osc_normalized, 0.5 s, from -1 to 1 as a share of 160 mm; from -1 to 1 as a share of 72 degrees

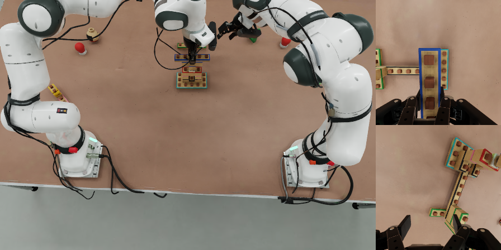R 540 -138 152, -1 49 -87, -36 81 46, 77. L 374 14 196, -1 0 -100, -100 -5 1, 32. Camera -307 -3 1138, 36 2 -93, 5 -100 -1

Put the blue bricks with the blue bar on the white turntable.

[0.000, 0.000, 0.000, 0.000, 0.000, 0.000, -0.73, -0.009, 0.013, -0.091, -0.004, 0.006, 0.000, 1.00]
